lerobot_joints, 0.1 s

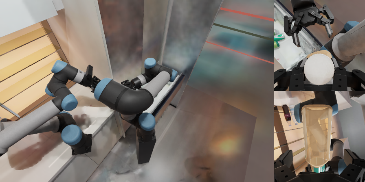R joints -223 -107 125 -26 -62 16, 202 -97 648, -33 94 -13, -93 -29 21, 85. L joints -237 -134 129 -123 -116 20, 191 2 714, -7 -70 -71, -99 -1 11, 37. Camera -386 -110 1381, 61 -11 -78, -18 -98 0
{"right_j1.pos": -222.5, "right_j2.pos": -107.5, "right_j3.pos": 125.0, "right_j4.pos": -25.9, "right_j5.pos": -62.1, "right_j6.pos": 16.2, "right_grip.pos": 100, "left_j1.pos": -237.3, "left_j2.pos": -133.6, "left_j3.pos": 129.4, "left_j4.pos": -123.4, "left_j5.pos": -116.0, "left_j6.pos": 20.2, "left_grip.pos": 43}

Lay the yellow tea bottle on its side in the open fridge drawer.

{"right_j1.pos": -223.3, "right_j2.pos": -107.4, "right_j3.pos": 125.2, "right_j4.pos": -24.2, "right_j5.pos": -61.2, "right_j6.pos": 16.3, "right_grip.pos": 100, "left_j1.pos": -237.3, "left_j2.pos": -133.6, "left_j3.pos": 129.4, "left_j4.pos": -123.4, "left_j5.pos": -116.1, "left_j6.pos": 20.2, "left_grip.pos": 0}
